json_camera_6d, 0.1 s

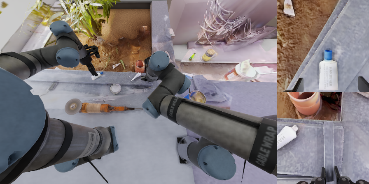R 83 -84 650, 1 13 99, 100 -4 0, 16. L -324 -154 663, 2 38 93, 51 80 -33, 87. Camera 648, -2 -37 -93
{"right": {"position": [0.083, -0.084, 0.650], "rotation": [-0.043, -0.991, 0.126, 0.999, -0.044, -0.004], "gripper": 0.016}, "left": {"position": [-0.324, -0.154, 0.663], "rotation": [0.862, -0.475, 0.178, 0.507, 0.795, -0.332], "gripper": 0.087}}

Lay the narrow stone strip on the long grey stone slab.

{"right": {"position": [0.075, -0.078, 0.664], "rotation": [-0.043, -0.991, 0.126, 0.999, -0.044, -0.005], "gripper": 0.000}, "left": {"position": [-0.324, -0.154, 0.663], "rotation": [0.862, -0.475, 0.179, 0.507, 0.796, -0.332], "gripper": 0.087}}
